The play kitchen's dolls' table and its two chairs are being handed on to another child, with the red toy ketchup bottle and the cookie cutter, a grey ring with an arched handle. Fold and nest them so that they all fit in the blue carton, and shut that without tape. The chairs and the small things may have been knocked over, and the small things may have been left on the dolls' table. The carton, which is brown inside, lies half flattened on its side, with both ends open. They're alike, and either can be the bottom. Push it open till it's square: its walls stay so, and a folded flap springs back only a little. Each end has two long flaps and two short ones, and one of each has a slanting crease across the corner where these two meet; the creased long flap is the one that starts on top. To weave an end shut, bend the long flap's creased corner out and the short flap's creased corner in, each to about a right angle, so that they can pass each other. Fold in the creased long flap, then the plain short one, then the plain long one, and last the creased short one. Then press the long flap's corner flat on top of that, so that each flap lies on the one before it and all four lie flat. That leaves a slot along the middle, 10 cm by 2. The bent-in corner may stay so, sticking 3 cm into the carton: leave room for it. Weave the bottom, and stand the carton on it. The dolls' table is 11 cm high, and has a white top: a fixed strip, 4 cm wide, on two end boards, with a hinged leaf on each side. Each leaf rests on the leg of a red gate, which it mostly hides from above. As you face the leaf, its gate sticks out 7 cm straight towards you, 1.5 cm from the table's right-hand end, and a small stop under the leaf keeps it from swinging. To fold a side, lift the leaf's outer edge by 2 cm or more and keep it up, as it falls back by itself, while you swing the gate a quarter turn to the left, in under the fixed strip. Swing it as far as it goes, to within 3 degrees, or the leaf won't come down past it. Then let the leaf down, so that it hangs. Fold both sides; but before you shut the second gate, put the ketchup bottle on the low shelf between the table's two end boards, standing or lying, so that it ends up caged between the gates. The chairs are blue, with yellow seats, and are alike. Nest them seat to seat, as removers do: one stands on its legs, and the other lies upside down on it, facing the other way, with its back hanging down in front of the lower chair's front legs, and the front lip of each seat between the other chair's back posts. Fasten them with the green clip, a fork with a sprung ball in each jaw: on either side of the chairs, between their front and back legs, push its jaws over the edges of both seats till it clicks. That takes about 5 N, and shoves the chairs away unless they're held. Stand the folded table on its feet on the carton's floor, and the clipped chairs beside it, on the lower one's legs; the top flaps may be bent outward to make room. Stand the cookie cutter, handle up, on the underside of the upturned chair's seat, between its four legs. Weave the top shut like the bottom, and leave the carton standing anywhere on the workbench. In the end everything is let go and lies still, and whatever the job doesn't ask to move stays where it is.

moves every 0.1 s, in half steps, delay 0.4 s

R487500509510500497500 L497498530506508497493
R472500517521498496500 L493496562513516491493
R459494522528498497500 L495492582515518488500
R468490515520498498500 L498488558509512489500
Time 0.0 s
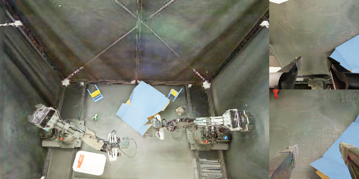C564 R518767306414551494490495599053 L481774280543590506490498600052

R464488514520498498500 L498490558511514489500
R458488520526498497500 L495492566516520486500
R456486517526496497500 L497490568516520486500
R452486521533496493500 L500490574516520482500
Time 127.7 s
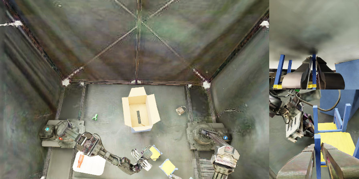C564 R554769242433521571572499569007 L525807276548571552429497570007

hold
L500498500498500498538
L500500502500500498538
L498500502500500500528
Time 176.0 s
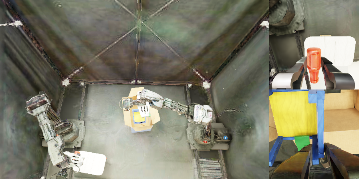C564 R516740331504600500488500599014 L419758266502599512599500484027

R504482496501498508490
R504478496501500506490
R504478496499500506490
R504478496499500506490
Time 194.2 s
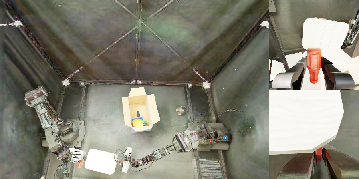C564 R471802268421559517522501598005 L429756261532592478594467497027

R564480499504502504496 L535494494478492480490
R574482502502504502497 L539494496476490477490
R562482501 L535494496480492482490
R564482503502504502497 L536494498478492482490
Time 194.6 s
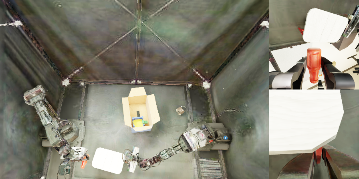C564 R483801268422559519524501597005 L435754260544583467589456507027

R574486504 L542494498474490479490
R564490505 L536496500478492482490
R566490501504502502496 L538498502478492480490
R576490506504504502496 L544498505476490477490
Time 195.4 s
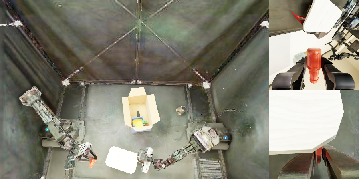C564 R504800269422558523529501596005 L448751260566558453574440530027

R568496505502504500497 L546518525478490484490
R577498510502506500497 L551528534476488483490
R567498509 L545528535479488486490
R555504508 L538534536477488492490
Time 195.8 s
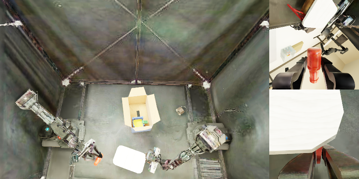C564 R516799269423558525532501595004 L456751262576542450564436543027

R551510509502504500497 L536542540474490495490
R551514513 L539546546472488497490
R535518510 L537552548470490503490
R519522510 L532560544467492507490
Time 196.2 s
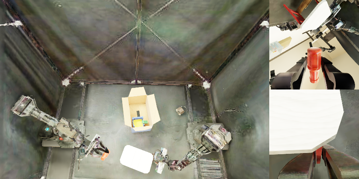C564 R526799269423558527534502594004 L464754268583527451553436555027

R511524509 L526554539469494509490
R511522511508500499497 L527556533466496513490
R511516513508500499497 L529560529464498514490
R509512509506498499497 L524542523473498509490
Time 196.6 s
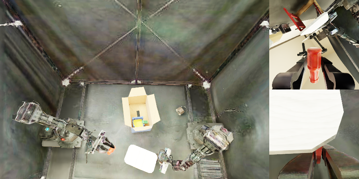C564 R532800269423558527536504593004 L472762275587519454548445568027

R509510507506498499497 L526544519473500511490
R511510511506500497497 L533554516468502513490
R511512511506500497497 L531546515471500511490
R509508509506500499497 L527546509475502509490
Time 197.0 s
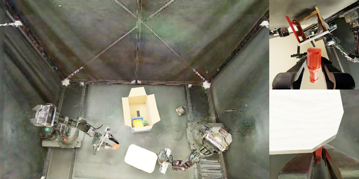C564 R532802269423558528536504593004 L477773282587517453550463578027

R506504505 L526546501479506510490
L524544501479506510490
L518530500483504506490
L514524497487504505490
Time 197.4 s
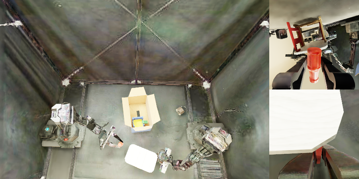C564 R533803270423558529536502593004 L483782285585516450552480583027

L511520493492504503490
L509516495494502503490
L507512495494502501490
L505510492494504501490
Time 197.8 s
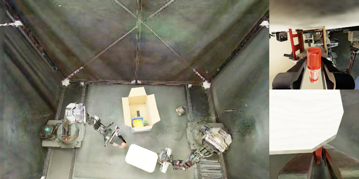C564 R534803270423557529536501593004 L487790285583515446555492583027

L505506492494504501490
L503508492494504501490
L503508492494504501490
L502500496
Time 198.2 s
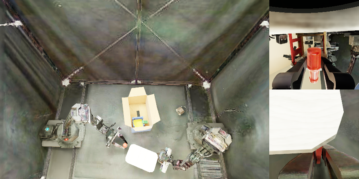C564 R534803270423557529536501593004 L489794284582516445557496582027

L500496496
L498492498
L498492498
L496492498
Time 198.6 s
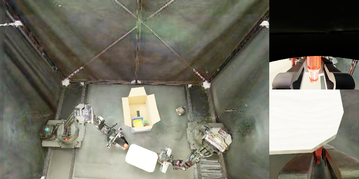C564 R534803270423557529536501593004 L490797283580516443558498581027

L498492498
L496494500
L498494500
L498496500
hold
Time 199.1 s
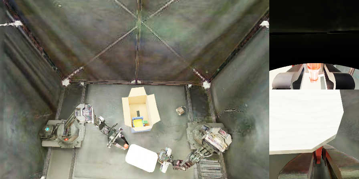C564 R534803270423557529536501593004 L490797283580515442559499581027

L500496500
hold
hold
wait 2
R498500500500500500527
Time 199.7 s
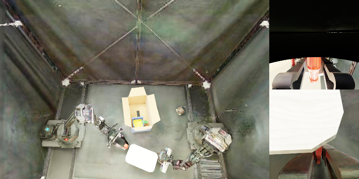C564 R534803270423557529536501593004 L490796283580514442559499581027

R500500498500498500527
R498500500500500500519
hold
hold
hold
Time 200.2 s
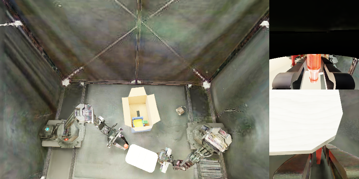C564 R534803270423557529536501593019 L490796283580514442559499581027

hold
R525484491
R550466481
R567432479502498498500
R570414485506498497500
R574404486511492491500
